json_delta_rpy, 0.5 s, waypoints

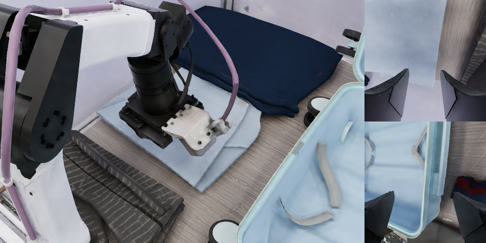R 306 -276 170, 65 47 -60, 13 -84 -52, 88. L 294 414 79, 15 -2 -99, -99 4 -15, 46. Camera -115 -12 698, 52 46 -72, 65 -76 -1

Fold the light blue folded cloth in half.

{"right": {"position": {"x": 0.1, "y": 0.0, "z": 0.3}, "rotation": {"roll": 0.0, "pitch": -0.1, "yaw": 0.0}}, "left": {"position": {"x": -8.9, "y": 2.4, "z": -58.6}, "rotation": {"roll": 0.5, "pitch": 1.8, "yaw": 0.0}}}
